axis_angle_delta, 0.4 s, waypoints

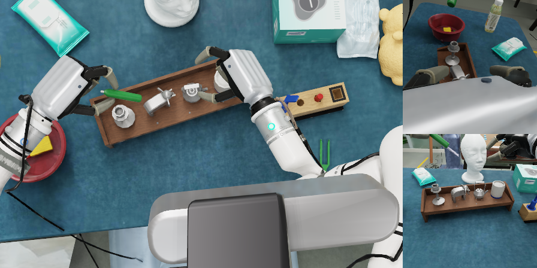R 457 -45 255, 10 90 -43, 98 -2 18, 54, tips -6 62 132, -6 137 139, -13 89 82, -31 89 77, -50 95 73. L 428 121 308, -12 -81 -57, 83 -40 40, 15, tips -6 74 128, -5 114 134, 6 83 82, 24 84 76, 43 90 74. Camera 210 -16 1111, 15 -2 -99, -12 -99 0

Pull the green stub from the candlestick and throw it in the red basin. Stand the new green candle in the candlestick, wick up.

right position: 1.1 -2.4 -3.7; rotation: -0.88 0.34 -0.33 16.3; gripper: 6.8; thumb: 0.0 -0.3 0.0; index: 0.0 0.3 0.0
left position: 0.2 0.8 -2.3; rotation: 0.92 -0.29 -0.27 16.8; gripper: 0.0; thumb: 0.0 0.0 0.0; ring: 0.0 0.0 0.0; little: 0.0 0.0 0.0
